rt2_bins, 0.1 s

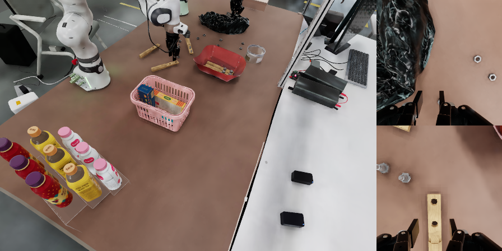R 300 -157 67, 1 0 -100, 84 -54 1, 50. L 510 385 161, 0 0 -100, 80 -60 0, 29. Camera 847 -1137 852, -22 55 -80, 89 45 6

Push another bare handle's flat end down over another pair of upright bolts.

0 128 128 121 128 128 128 96 128 128 128 128 128 128 171
